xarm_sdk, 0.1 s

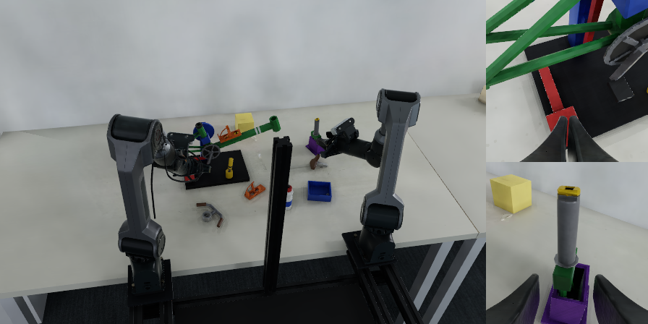R 429 -293 75, 83 46 -33, 51 -86 9, 41. L 337 171 83, 63 -23 -75, -34 -94 0, 0. Camera -688 184 1000, 74 -13 -66, -16 -99 2
right.set_servo_cartesian([429.2, -293.4, 74.6, 164.9, -70.2, 44.8])
right.set_gripper_position(350)
left.set_servo_cartesian([337.3, 171.1, 82.8, 180.0, -41.8, -19.9])
left.set_gripper_position(0)

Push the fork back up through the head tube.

right.set_servo_cartesian([437.1, -288.8, 65.8, 166.9, -68.9, 42.8])
right.set_gripper_position(343)
left.set_servo_cartesian([337.2, 170.9, 82.7, 180.0, -41.7, -19.9])
